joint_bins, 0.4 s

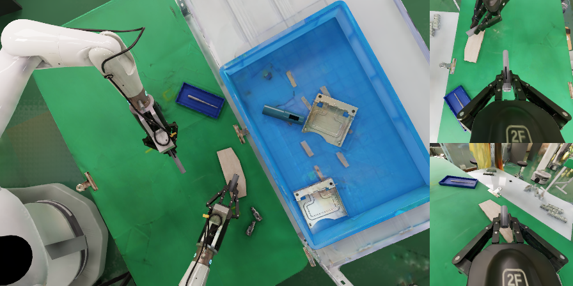R joints 46 -45 -40 76 -69 -23 11, 526 -121 59, 67 58 -47, 70 -71 12, 20. L joints -100 49 67 -76 76 78 -33, 388 70 129, 1 -57 -82, -99 -9 5, 16. Camera 500 -25 1256, 3 5 -100, 91 -41 0

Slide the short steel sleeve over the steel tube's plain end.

102 114 188 98 164 63 6 0 128 128 128 128 128 128 128 0
